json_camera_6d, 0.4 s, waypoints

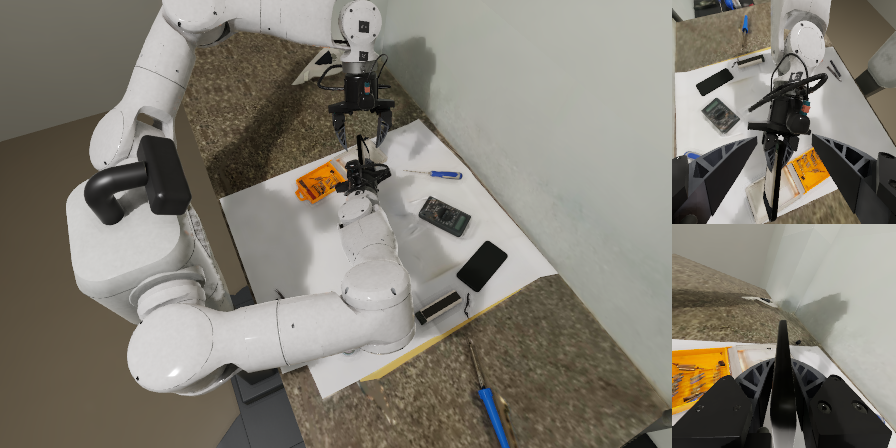R 78 -161 1045, 7 -65 75, 91 -27 -32, 14. L 61 -190 903, 6 86 51, -99 12 -8, 79. Camera 919, 0 -50 -86
{"right": {"position": [0.078, -0.161, 1.045], "rotation": [-0.407, -0.708, -0.577, 0.911, -0.266, -0.316], "gripper": 0.014}, "left": {"position": [0.061, -0.190, 0.903], "rotation": [0.125, 0.504, -0.855, -0.990, 0.117, -0.075], "gripper": 0.079}}

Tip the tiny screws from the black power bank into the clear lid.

{"right": {"position": [0.077, -0.167, 1.070], "rotation": [-0.132, -0.766, -0.629, 0.991, -0.091, -0.097], "gripper": 0.000}, "left": {"position": [0.061, -0.190, 0.903], "rotation": [0.124, 0.503, -0.855, -0.990, 0.117, -0.075], "gripper": 0.080}}
